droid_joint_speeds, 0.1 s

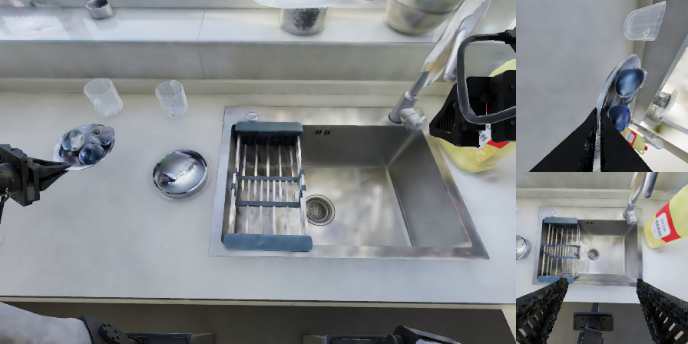R joints -13 76 100 -85 -6 -11, 270 -270 311, 49 1 -87, 0 -100 -1, 94. L joints 50 108 72 -40 50 -21, 345 432 90, 67 -39 -63, 57 -26 78, 6. Camera 55 1 548, 52 1 -85, 1 -100 0

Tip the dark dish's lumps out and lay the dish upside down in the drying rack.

[0.00, 0.00, 0.00, 0.00, 0.00, 0.00, 0.00, -0.02, -0.03, -0.04, 0.03, 0.00, 0.00, 1.00]
